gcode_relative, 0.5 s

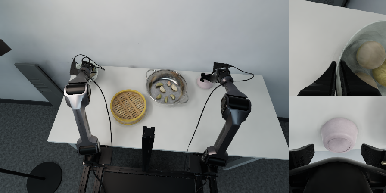R 509 -356 100, 50 -6 -87, 9 100 -2, 97. L 453 470 71, 23 40 -89, 97 2 26, 6. Camera -188 26 981, 52 3 -86, 8 -100 1

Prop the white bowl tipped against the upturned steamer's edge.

T1 G91 G1 X0.4 Y1.0 Z-6.6 A0.0 B0.3 C0.1 S98.4
T2 G91 G1 X-1.1 Y1.1 Z-0.2 A0.0 B0.2 C0.2 S0.0
